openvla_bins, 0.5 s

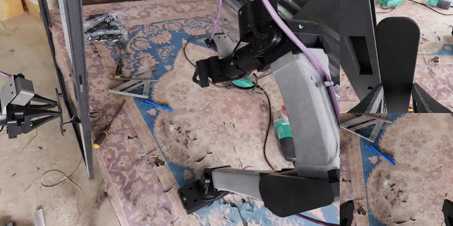R 116 -109 516, -36 6 93, 90 -23 37, 90. L -290 -9 436, 71 -8 70, 48 78 -40, 28. Camera 675, 20 -50 -84

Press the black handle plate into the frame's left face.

128 128 128 128 128 128 255 126 123 131 129 130 127 34
